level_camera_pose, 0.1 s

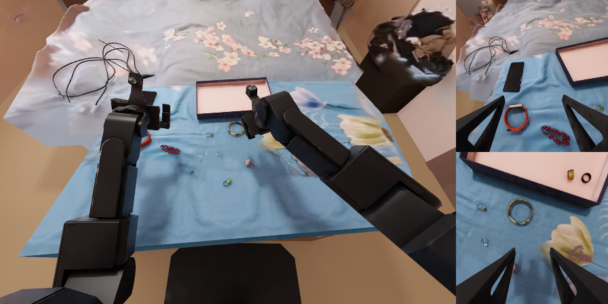R 89 474 368, -14 94 32, 92 0 39, 58. L -238 411 399, -8 53 84, 99 16 -1, 99. Base. Camera 550, 0 86 51, 100 0 0
R522619342486594532592500539058 L441603350492553584599516499099 B500500500

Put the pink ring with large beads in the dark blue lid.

R520620330486595527590501543059
